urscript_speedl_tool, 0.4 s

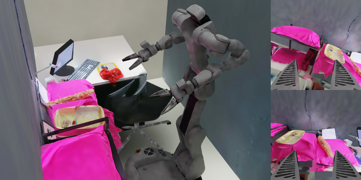R -61 1070 1888, -86 36 -36, -39 -1 92, 119. L 126 1076 1418, -87 36 -33, -45 -32 84, 119. Base. Camera 1276, 0 56 83, 100 0 0

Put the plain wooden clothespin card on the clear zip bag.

speedl(in_tool([0.000, 0.000, 0.000, 0.00, 0.00, 0.00]), a=5) # right
rq_move(2) # right
speedl(in_tool([0.000, 0.000, 0.000, 0.00, 0.00, 0.00]), a=5) # left
rq_move(3) # left
set_base([0.037, -0.034, 0.000])
